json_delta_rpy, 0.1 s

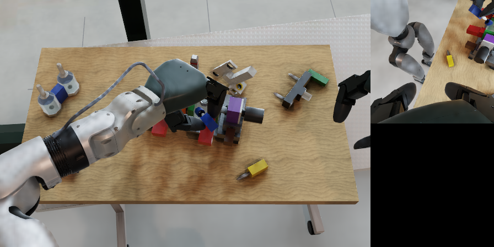R 278 -220 248, -34 59 -74, 92 36 -13, 41, tips -28 52 125, -26 100 122, -53 37 50. L 316 -11 210, -20 -46 -87, 58 -77 28, 13, tips 16 70 117, 19 92 115, 49 35 46. Camera 1 3 803, 46 3 -89, 1 -100 -3

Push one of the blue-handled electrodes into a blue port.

{"right": {"grip": 0.47}, "left": {"position": {"x": -0.4, "y": -0.1, "z": 0.1}, "grip": 0.00}}
